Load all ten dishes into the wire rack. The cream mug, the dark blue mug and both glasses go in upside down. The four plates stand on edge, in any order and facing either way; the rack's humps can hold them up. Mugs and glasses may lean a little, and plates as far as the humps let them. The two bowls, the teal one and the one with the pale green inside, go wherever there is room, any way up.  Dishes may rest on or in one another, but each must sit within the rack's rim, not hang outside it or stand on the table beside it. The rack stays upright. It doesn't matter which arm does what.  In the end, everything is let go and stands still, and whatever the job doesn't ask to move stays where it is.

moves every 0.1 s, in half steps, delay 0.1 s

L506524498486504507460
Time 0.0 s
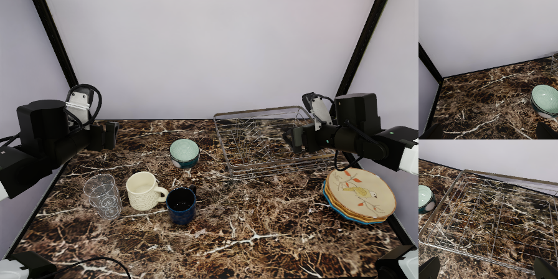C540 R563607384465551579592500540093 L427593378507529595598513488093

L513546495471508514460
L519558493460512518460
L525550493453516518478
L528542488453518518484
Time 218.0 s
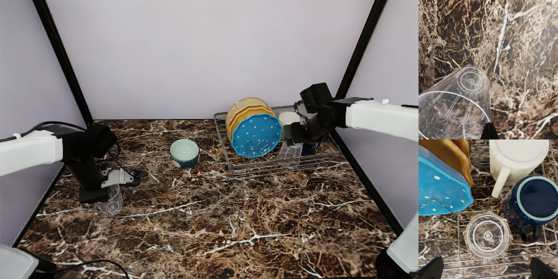C540 R575631404498582557599496510086 L425644350499599510529510405000

L495538479487502505500
L495538479487502505500
L495538479487502505500
L495538479487502505500
L495538479487502505500
L495538479487502505500
L495538479487502505500
L495538479487502505500
L495538479487502505500
L499514490494502502500
L500490500500500500500
L500474500496500501500
L500460500492502503500
L501454497489502504500
L497464484483504506500
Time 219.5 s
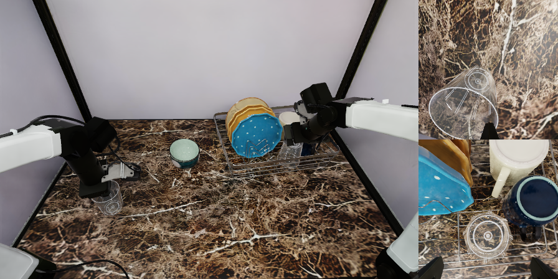C540 R575631404498582557599496510086 L426639353500599513529512405000

L493484475483504506536
L491498474485502505536
L493506475487502505528
L495506480489502504500
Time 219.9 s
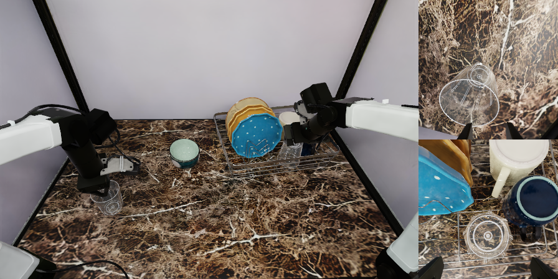C540 R575631404498582557599496510086 L426635353499600510529509405035

L497506484491502503500
L497504486492502503500
L499504490494502502500
L500502494
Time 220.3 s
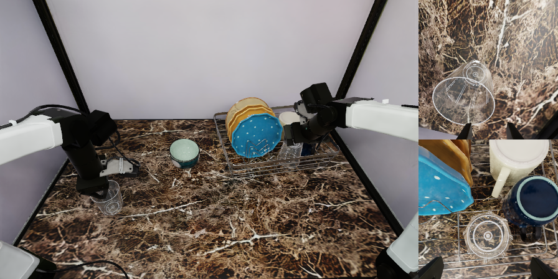C540 R575631404498582557599496510086 L425635352498600507528507404035

hold
hold
hold
hold
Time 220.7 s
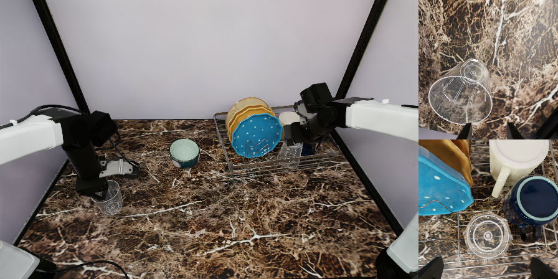C540 R575631404498582557599496510086 L425636351497600505528506404035

hold
L497512497
L492528496
L492540494
L494552494
L497540497
L499536503
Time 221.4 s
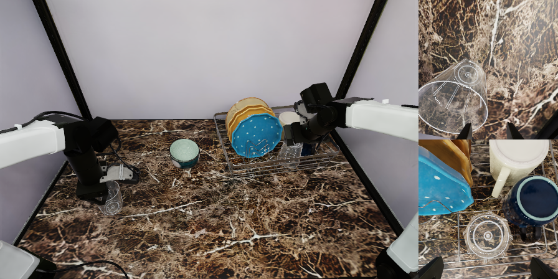C540 R575631404498582557599496510086 L424640349497600503527504404035

L499534504
L499536503
L498530501
L499528504
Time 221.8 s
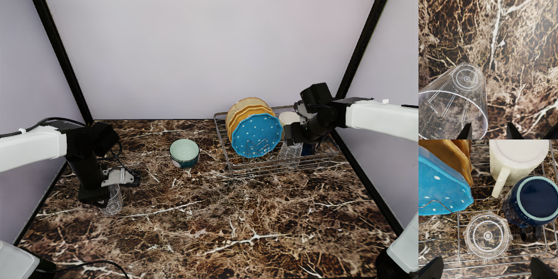C540 R575631404498582557599496510086 L424643349497600505527505404035

L499530504
L499534504
L499534503
L499530503
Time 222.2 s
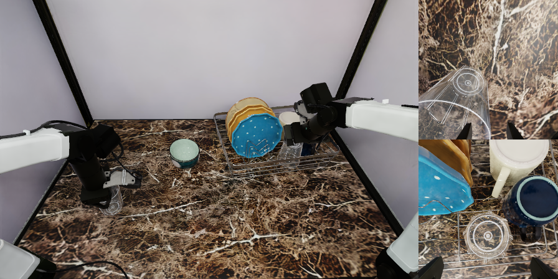C540 R575631404498582557599496510086 L425646350497600505527506404035

L498522501499498498495
L497518499499498498495
L497516497
L497516497
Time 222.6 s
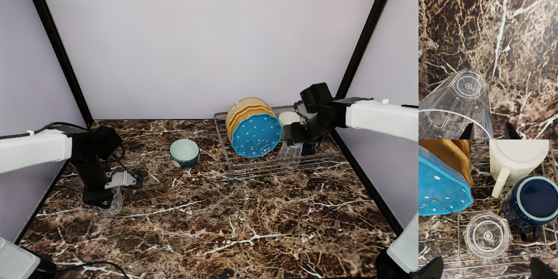C540 R575631404498582557599496510086 L425647351498600505526506404031

L496516495
L496512495
L499508498499500498491
L502502499502500499491
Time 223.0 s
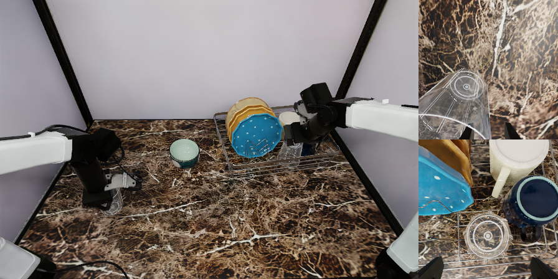C540 R575631404498582557599496510086 L424649351497600505527505404031

L502502499502500499494
hold
hold
hold
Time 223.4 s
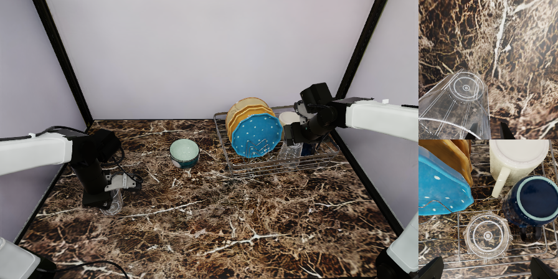C540 R575631404498582557599496510086 L424650351498600505527506404023

L502496499500500500477
L502496499500500500477
L500496500500500500489
hold
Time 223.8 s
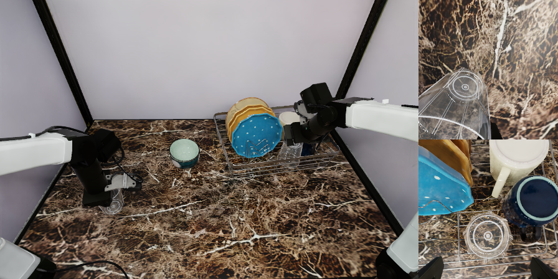C540 R575631404498582557599496510086 L424649351498600506527506404005

hold
hold
hold
hold
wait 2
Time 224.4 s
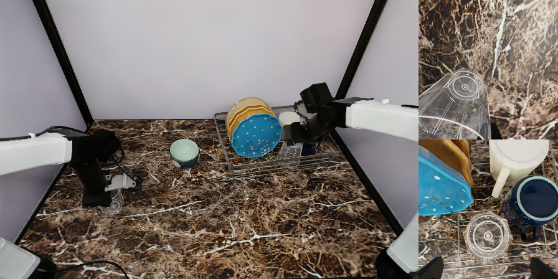C540 R575631404498582557599496510086 L424649350498600505527506404005

hold
L501498504
L501498504
L501498504
L501498504
L501496504
L501498504
L501498504
L501498504
L501498504
L501498504
L501498504
L501498504
hold
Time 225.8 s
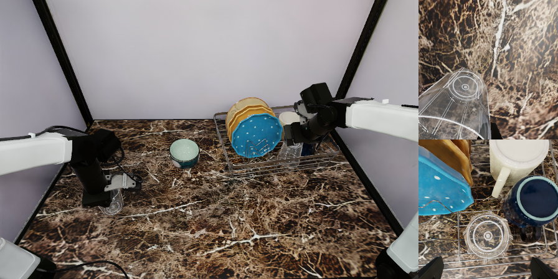C540 R575631404498582557599496510086 L424649350498600505527505404005

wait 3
L496482489496500501496
L490466478491500503496
R484494502504504511507 L509446490497498492496
R469488502506506523507 L527436505504498482496
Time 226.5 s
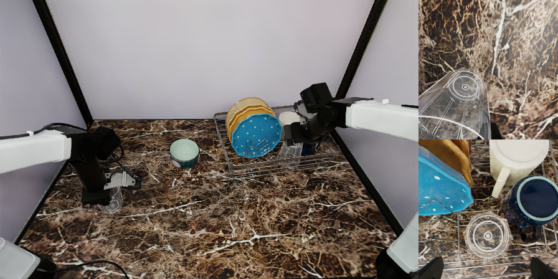C540 R575631404498582557599496510087 L424646351498600505527505404005

R463484504507508527500 L536446511507498478496
R450466490511508538500 L552456516510496469496
R441448476512508547500 L567466515512496462496
R451450475512506540500 L556476510510496467496
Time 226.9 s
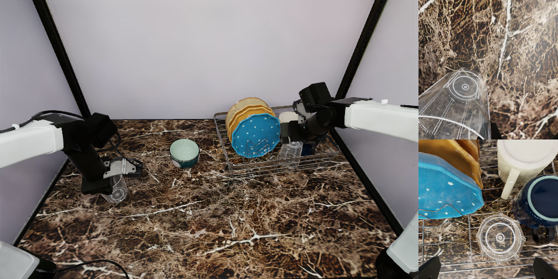C540 R571630403491581558600507507092 L429638353507599510529507404005

R452438466511506543500 L568472519515498463496
R453434462510504547500 L574470525517498458496
R459450461506504540500 L570474524516500462496
R453446455505502545500 L577468526519500457496
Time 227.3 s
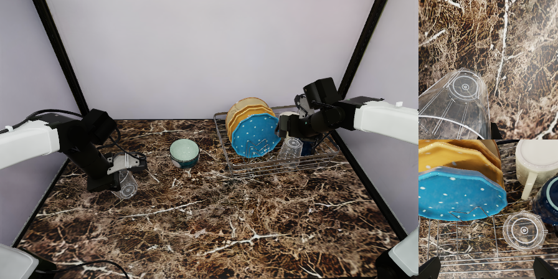C540 R564621399477575562597525506092 L436635355521597515531508405005

R448442455505500549500 L583466526520500453496
R456458460502500542500 L573474521515500459496
R449456458502498548500 L579472519516502454496
R443452458501498552500 L583468520516502450496
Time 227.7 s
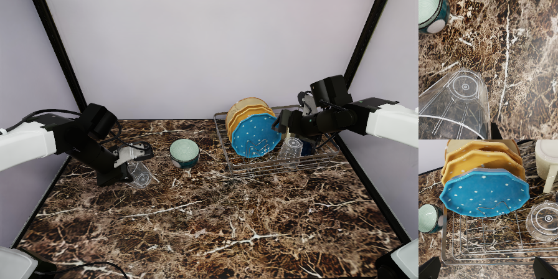C540 R558613394464569563590542506092 L445630359537590524534511406005

R432456456500494559500 L594460520519504445496
R425452456498492562500 L602446524523506439496
R419454463499492564500 L602436526524508436496
R416460466497490565500 L600430526526508434496
